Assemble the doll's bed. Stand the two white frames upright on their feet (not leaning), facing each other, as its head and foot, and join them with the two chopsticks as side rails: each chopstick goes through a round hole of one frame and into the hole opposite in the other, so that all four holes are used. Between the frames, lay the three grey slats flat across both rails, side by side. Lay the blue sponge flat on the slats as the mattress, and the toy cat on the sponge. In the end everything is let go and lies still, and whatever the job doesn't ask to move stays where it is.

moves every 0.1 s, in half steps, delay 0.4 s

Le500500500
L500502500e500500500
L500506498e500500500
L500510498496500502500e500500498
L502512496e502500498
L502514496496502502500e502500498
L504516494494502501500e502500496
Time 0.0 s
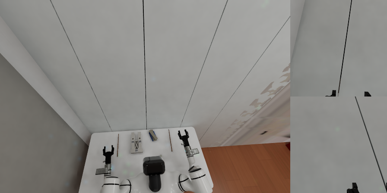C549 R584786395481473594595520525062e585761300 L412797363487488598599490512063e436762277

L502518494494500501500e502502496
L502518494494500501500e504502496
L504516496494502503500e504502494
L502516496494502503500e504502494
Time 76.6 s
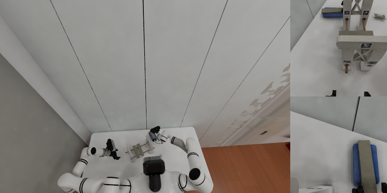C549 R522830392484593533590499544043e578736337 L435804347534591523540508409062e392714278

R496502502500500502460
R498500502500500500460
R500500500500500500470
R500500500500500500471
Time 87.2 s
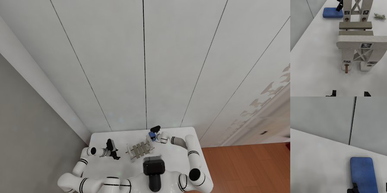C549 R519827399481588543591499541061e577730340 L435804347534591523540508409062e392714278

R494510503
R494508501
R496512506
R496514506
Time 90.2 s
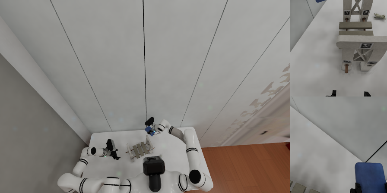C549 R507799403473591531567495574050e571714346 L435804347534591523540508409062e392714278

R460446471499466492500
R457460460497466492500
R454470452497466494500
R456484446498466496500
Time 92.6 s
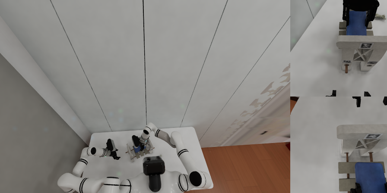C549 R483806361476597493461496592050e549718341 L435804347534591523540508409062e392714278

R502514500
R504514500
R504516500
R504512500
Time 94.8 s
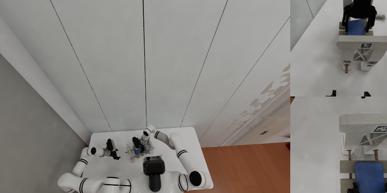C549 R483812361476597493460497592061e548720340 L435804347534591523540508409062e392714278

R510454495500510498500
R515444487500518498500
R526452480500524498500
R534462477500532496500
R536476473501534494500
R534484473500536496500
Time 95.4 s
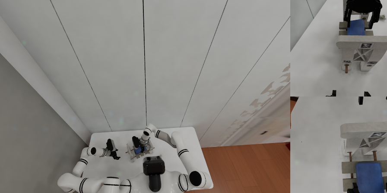C549 R485804358477597494466498594061e552718343 L435804347534591523540508409062e392714278

R535492471498536496500
R537494471498536496500
R537498471499534494500
R536502473499534494500e520516498
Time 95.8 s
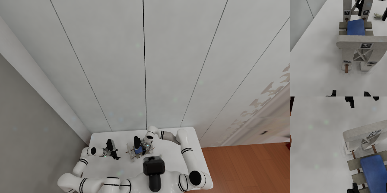C549 R491798352479598499492499600061e560715345 L435804347534591523540508409062e392714278

R538506475498536496500e520522496
R537510471498536498500
R538514473498536496500
R542514477498534496500
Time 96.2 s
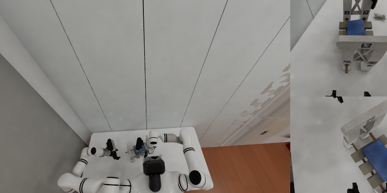C549 R499798346483599503520501598061e565716345 L435804347534591523540508409062e392714278

R542516479496534496485
R542518481496536496485
R544520484498538496490
R544522482498536498500
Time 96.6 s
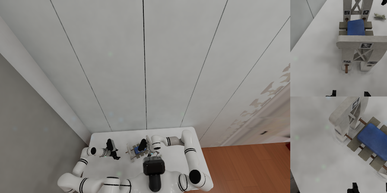C549 R506800340486599505546502589061e569720345 L435804347534591523540508409062e392714278

R544524484496536498500
R545524486496536496500
R545526488498536496500
R543526488498536498500
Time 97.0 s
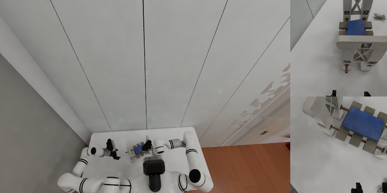C549 R515805336490599506569502573046e574724343 L435804347534591523540508409062e392714278

R543530490498538498500
R543532492500536498500
R527520494500522498500
R520518498500516500500
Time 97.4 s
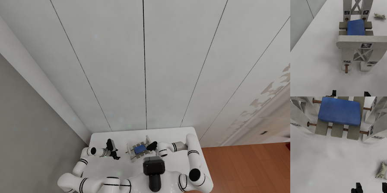C549 R523810333494600506586502551046e579729340 L435804347534591523540508409062e392714278

R520520504502518500500
R522520500502518500500
R516516501502516500500
R508510501500508500500
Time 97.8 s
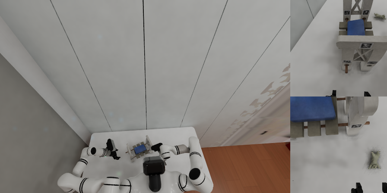C549 R530815332496600508594501534046e584733337 L435804347534591523540508409062e392714278

R506508502500506500500
R506510502502508500500
R508512503502510500500
R506512501500508500500
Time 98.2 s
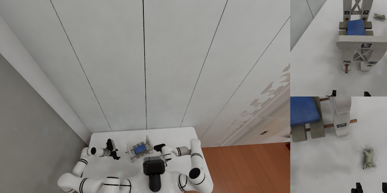C549 R533818332498600509597500524046e587736334 L435804347534591523540508409062e392714278

R506512501500508500500
R504508500
hold
hold
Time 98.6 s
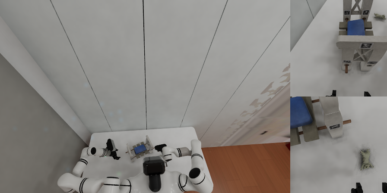C549 R535821333499599510598499519046e588737333 L435804347534591523540508409062e392714278

hold
hold
R499508512506502502500
R498518522510502503500
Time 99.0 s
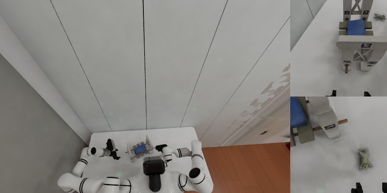C549 R535822333499599510599500517046e589738332 L435804347534591523540508409062e392714278

R497526532514500501500
R493530538516500501500
R492518521508500503500
R493518517506500502500
R494524522510500503500
R496524520510500501500
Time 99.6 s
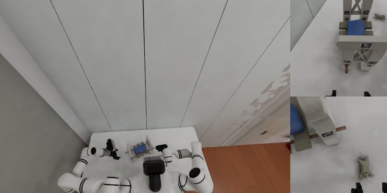C549 R535826340498598520599499516046e589739331 L435804347534591523540508409062e392714278

R495512510
R495510508
R495514508
R498514506502500502500
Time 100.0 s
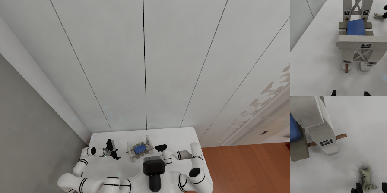C549 R535831344497597526599499516046e589741329 L435804347534591523540508409062e392714278

R496512504e503514484
R498510504e501514486
R498510502
R498512502
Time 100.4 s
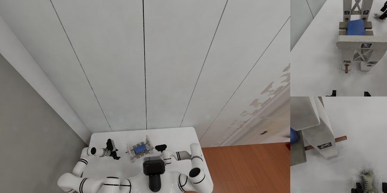C549 R534833346496596527599499516046e589743328 L435804347534591523540508409062e392714278

R496510502
R496504500502500500461
R496500498502500500461
R498500498500500500474
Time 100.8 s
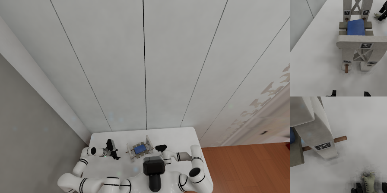C549 R534835347496596527599500515046e589744326 L435804347534591523540508409062e392714278

R498500498500500500490
R498500498500500500490
R500500498500500500490
R500500500
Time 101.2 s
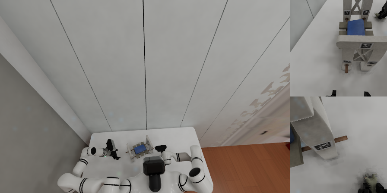C549 R534836347496596528599499515018e588745326 L435804347534591523540508409062e392714278

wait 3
R496482500500496500490
R492464499500492500490
R482442500500482500490
R476430500500476498490
R464428501502468498490
R458430498502462498490
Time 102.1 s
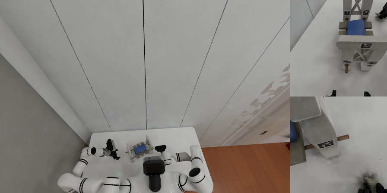C549 R533833346495596527598500518018e588743328 L435804347534591523540508409062e392714278

R456438498502460498490
R456444498502462498490e476468526
R458450498502462498490e476470522
R456454496500462500490
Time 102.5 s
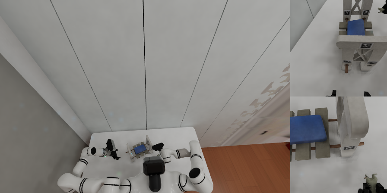C549 R525819345490596526592499540018e585737334 L435804347534591523540508409062e392714278

R456456498500462500490
R456458502502462498490
R455464504500462498490
R453466506500460500490
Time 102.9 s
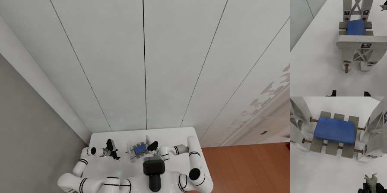C549 R516808344484596523577497564018e580730339 L435804347534591523540508409062e392714278

R457470512500462500490
R459474515500464500490
R458480519500464502490
R458484521498462502490
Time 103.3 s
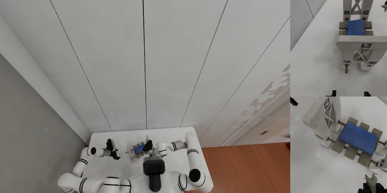C549 R507801344479596518554496584018e575723343 L435804347534591523540508409062e392714278

R462490525498464500490
R462494527498464502490
R460500525496464502490
R460504527496464502490
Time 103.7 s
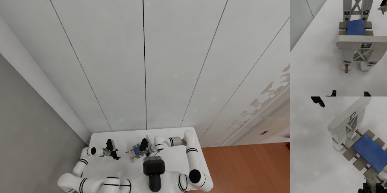C549 R499798348475596510527497596018e572718345 L435804347534591523540508409062e392714278

R460512527496464502490
R460520527496464502490
R464526521498470502490
R471526514498478502490
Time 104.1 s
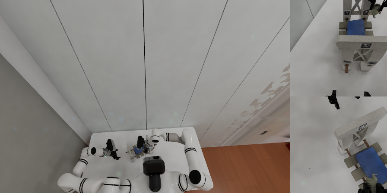C549 R492798354474597502499498600018e566716345 L435804347534591523540508409062e392714278

R477524508496484502490
R484512505498492502490
R488512499498494502490
R490514501
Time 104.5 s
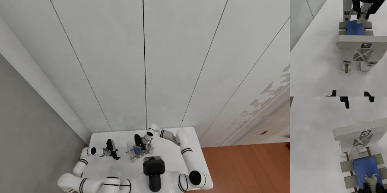C549 R487803360474596495476499597018e557717344 L435804347534591523540508409062e392714278

R492514501500496500490
R488510499
R490510501500496502490
R492512499
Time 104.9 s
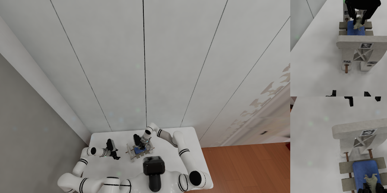C549 R485807361474596492472500596018e552719342 L435804347534591523540508409062e392714278

R494512499
R496508500
hold
hold
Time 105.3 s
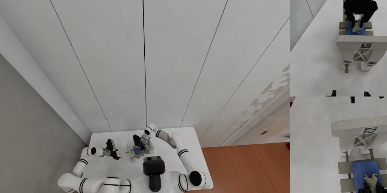C549 R484809362475596492469500595018e550720341 L435804347534591523540508409062e392714278

hold
hold
R498500500500500500524
R498500498500500500524
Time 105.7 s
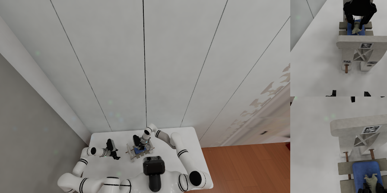C549 R484810362474596492469500595018e549721341 L435804347534591523540508409062e392714278

R498498498500500500518
hold
hold
hold
hold
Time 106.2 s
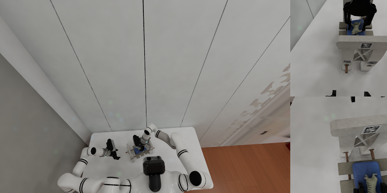C549 R484810361474596492469500595041e549720341 L435804347534591523540508409062e392714278

R502486502
R502474502
R506456504
R512442505
R529428514
R541420519
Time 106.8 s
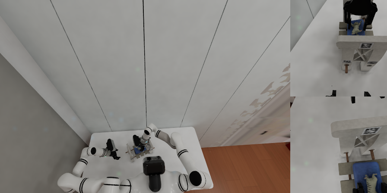C549 R484808361474596492469500595041e550719342 L435804347534591523540508409062e392714278

R556422529500502500521
R564424529500502500521
R568436530500502500513
R566444530
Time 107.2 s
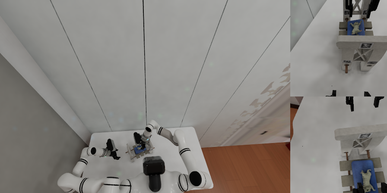C549 R488794363474596492469500595041e556713345 L435804347534591523540508409062e392714278

R562458527
R554464523
R537478513
R521488510
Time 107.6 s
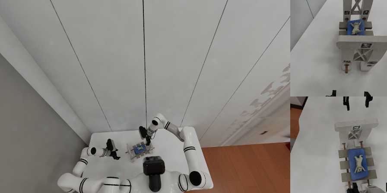C549 R501781368474596491469500595061e566706347 L435804347534591523540508409062e392714278

R514492505e506506501
R514492505e506506501
R516498503
R510500503
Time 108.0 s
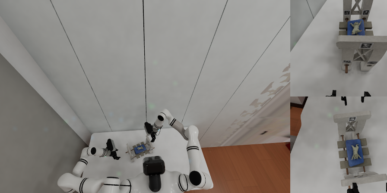C549 R509776372474596492469500595061e571703347 L435804347534591523540508409062e392714278

R506500502
hold
hold
hold
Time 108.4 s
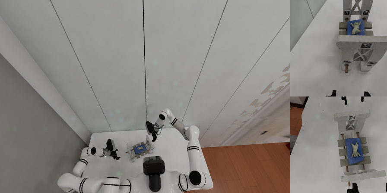C549 R511774372474596492469500595061e572703347 L435804347534591523540508409062e392714278

hold
hold
hold
hold
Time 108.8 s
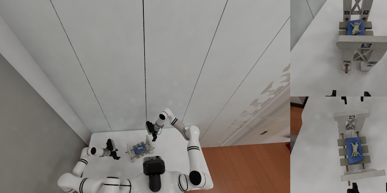C549 R511774373474596492469500595061e572703347 L435804347534591523540508409062e392714278

hold
hold
hold
hold
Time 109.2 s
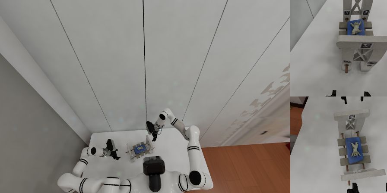C549 R511774373474596491470500595061e573703347 L435804347534591523540508409062e392714278

hold
hold
hold
hold
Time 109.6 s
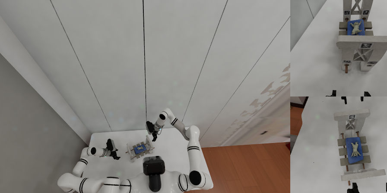C549 R511774373474596491469500595061e573703347 L435804347534591523540508409062e392714278

done
